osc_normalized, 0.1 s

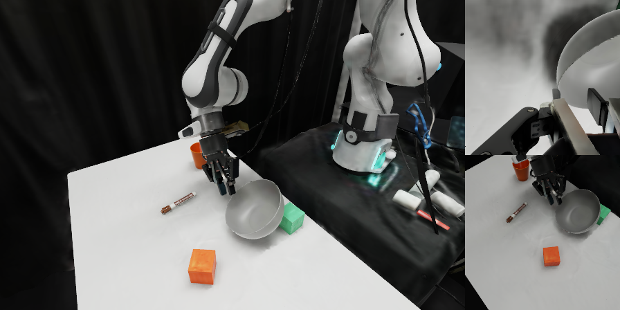R 460 -84 87, 4 57 -82, -35 78 52, 31. Camera 705 357 554, -43 -71 -56, -85 53 -2

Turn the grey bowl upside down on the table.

[-0.004, -0.004, -0.004, -0.004, -0.010, -0.011, 0.28]
